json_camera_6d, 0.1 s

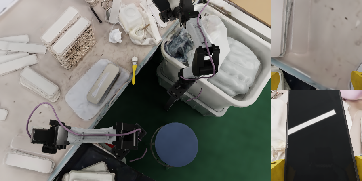R 180 -439 1214, -37 -43 82, 84 -53 10, 83. L -395 214 1037, -51 16 85, 15 -95 27, 89. Camera 1260, 0 -27 -96
{"right": {"position": [0.180, -0.439, 1.214], "rotation": [-0.395, -0.725, -0.564, 0.840, -0.534, 0.098], "gripper": 0.083}, "left": {"position": [-0.395, 0.214, 1.037], "rotation": [-0.848, -0.267, -0.458, 0.155, -0.951, 0.268], "gripper": 0.089}}

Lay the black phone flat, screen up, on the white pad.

{"right": {"position": [0.133, -0.345, 1.202], "rotation": [-0.590, -0.612, -0.526, 0.602, -0.768, 0.219], "gripper": 0.070}, "left": {"position": [-0.395, 0.214, 1.037], "rotation": [-0.847, -0.267, -0.459, 0.155, -0.951, 0.268], "gripper": 0.090}}
